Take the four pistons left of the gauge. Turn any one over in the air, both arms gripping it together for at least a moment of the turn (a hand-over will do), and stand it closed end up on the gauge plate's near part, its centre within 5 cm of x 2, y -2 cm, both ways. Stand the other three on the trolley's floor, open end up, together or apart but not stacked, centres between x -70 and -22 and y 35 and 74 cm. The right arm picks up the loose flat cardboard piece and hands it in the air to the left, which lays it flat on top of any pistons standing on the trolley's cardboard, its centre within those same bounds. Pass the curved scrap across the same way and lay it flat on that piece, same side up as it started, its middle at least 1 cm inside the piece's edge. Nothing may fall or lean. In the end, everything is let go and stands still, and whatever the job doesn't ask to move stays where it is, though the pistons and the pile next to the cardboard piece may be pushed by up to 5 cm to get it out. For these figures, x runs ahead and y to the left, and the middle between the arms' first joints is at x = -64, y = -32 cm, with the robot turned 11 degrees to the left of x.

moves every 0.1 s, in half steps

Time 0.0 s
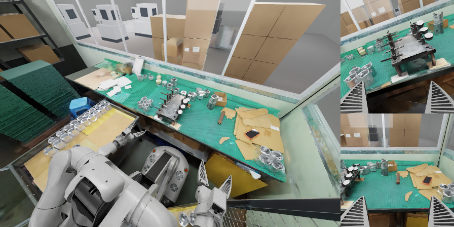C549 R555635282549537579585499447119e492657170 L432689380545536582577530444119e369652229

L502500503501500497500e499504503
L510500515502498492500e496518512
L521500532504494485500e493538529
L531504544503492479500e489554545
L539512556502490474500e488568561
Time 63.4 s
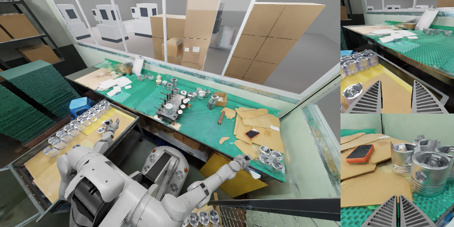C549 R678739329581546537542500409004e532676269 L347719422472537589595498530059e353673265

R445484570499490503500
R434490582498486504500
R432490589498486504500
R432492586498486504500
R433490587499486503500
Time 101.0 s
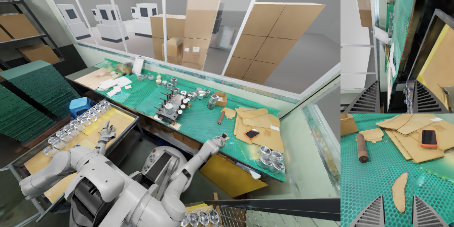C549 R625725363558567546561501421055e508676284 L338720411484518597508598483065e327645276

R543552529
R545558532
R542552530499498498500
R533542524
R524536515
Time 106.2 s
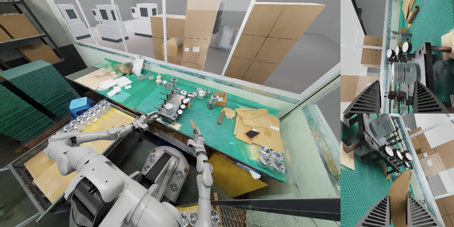C549 R556694377501521598534408519031e525681213 L471687412578517560492598482065e335634329

R423450515498452451490 L619474440505540504500e525522534
R432456514498458458490 L618466443506540506500
R440462511500464464490 L618468443507542507500
R459470510501474473490 L618464446508542509500
R471476507499482481490 L617460449509542511500e555546550
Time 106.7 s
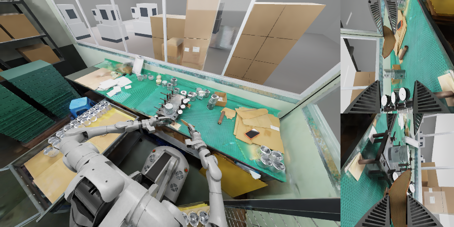C549 R541686379478525594499403526031e539674217 L500687394593525529478597487065e344640339

R486484504501492490490 L606458456509536506500e558548548
R495490503 L594462461507532503500
R497494502 L567472475507522503500
R497494502 L548474485506514501500
R497492502 L523488492503508501500
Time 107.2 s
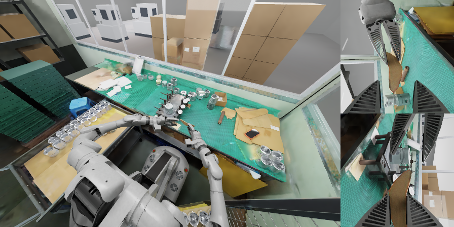C549 R540685380477526594495403526031e541673218 L517682386596528510473596496065e355647347

R497492502 L509494499
R497494502
R498496501
hold
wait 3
L527508501
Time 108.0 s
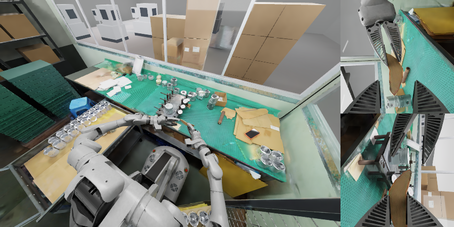C549 R540685380477526594495403525031e541673218 L518682386596528509472596497065e357648349

L551514505
L559506509
L554502512
L541502511
L530500509
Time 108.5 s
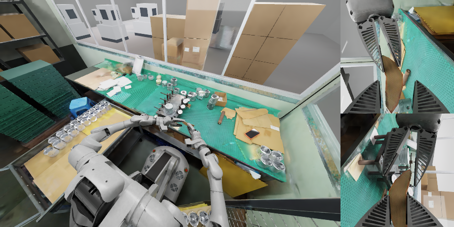C549 R540685380477526594495403525031e541673218 L530685386596528509472596497065e366655352

L519500507
L511500505
L503500505500498500460
L501502504501498502460
L499502503501500502475
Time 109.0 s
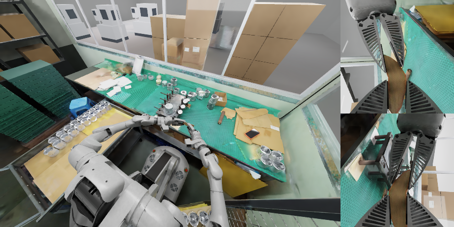C549 R540685380477526594495403525031e541673218 L532685387596527509473596497034e368656352

L499504503500500500489
L499504503500500500489
L498504501498498501489
L498504501
L498504501
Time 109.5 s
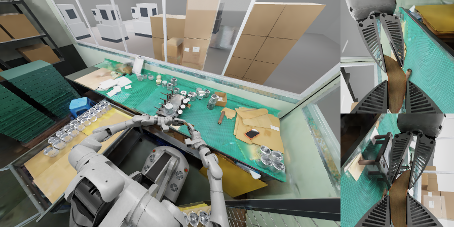C549 R540685380477526594495403525031e541673218 L532685387596527509473596497034e369656352

L498504501
hold
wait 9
R500500500500500500537
R500500500500500500537
R500502500499500498525
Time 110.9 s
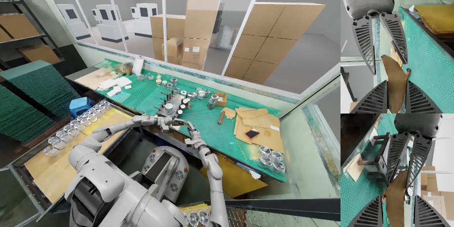C549 R540684380477525594495403525064e541673218 L532686387595528510472596496034e368656352

R502504499499500498505
R502504499
R502504499
R502504499
R508496473
R515488447
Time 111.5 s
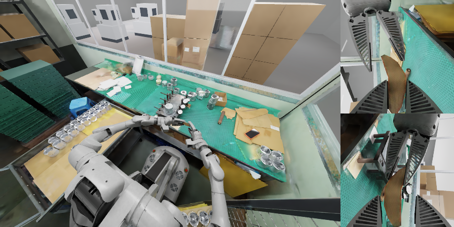C549 R542682377478525594494403524066e541672216 L532686387596528510472596496034e368656352

R506494433
R502500431
R499502441 L449496517492484496490
R497504449 L396492535484468491490
R496504464 L369510534480462492490
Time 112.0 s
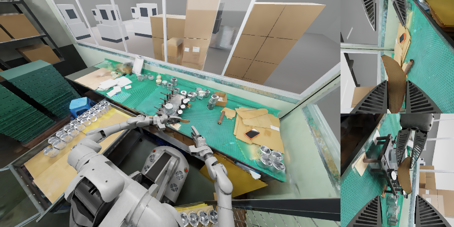C549 R545679364478526594494403525066e540667204 L519681393595523522480597487034e358653346

R495504474 L366522526477462494490
R494502487 L368524525476462492490
R494502494 L370524524476462492490
R494502499 L368526522474462493490
R494500499 L369528520474464493490e439464423
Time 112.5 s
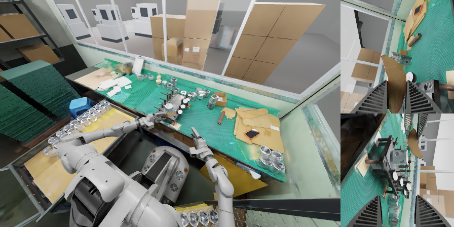C549 R545679361477526594494403525066e539666202 L486678405584520550498594465034e338644328

R494500499 L369528520474464493490
R496500498 L368528522476462492490
L368524525475460490490
L367518528475460488490
L367524523476462485490
